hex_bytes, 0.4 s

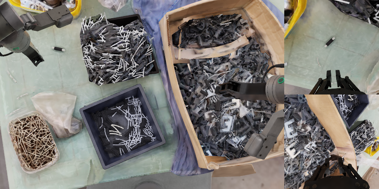R 186 880 141, -56 82 13, -80 -58 18, 19. L -276 990 257, 3 100 1, 58 0 -81, 11. Camera 1059, 0 99 15, 100 0 0

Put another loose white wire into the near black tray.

800800800800800800B7F7CF6EC84C8057EA711DB5
